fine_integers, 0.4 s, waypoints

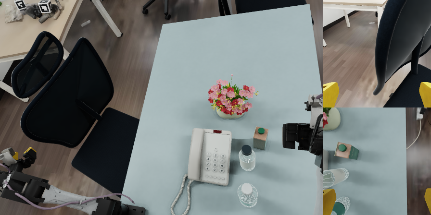R 269 -345 318, 47 2 -88, 1 -100 -2, 94. L 185 889 130, 89 37 -27, 38 -92 -1, 85. Camera 3 -203 974, 43 37 -82, 18 -93 -33
26850,-34523,31829,-30296,-29,-7595,9396,18512,88881,12980,-22813,-4382,-17298,8453

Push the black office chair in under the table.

26854,-34523,31831,-30293,-36,-7624,9400,20136,89572,12822,-22885,-4527,-17496,8514
